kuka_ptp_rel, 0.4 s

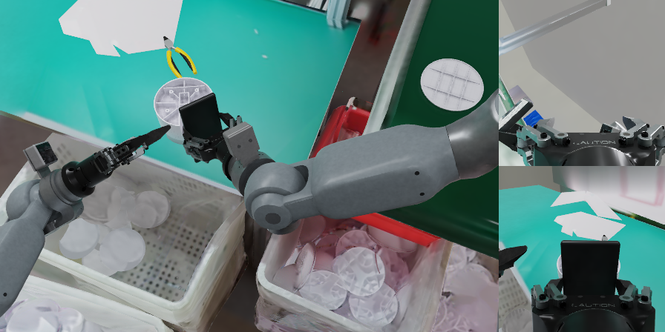R joints -145 -59 90 108 107 12 52, 608 6 124, 84 26 -47, 30 -96 0, 76. L joints 9 -49 39 -60 -104 27 80, 536 81 232, 7 -89 45, -60 32 74, 100. Camera 109 27 865, 46 -11 -88, -23 -97 0

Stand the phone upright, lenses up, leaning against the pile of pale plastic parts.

R: PTP_REL {A1 -1.18, A2 -1.30, A3 -0.01, A4 -2.88, A5 -0.08, A6 0.09, A7 -1.39}
R: GRIP(54.6)
L: GRIP(100.7)
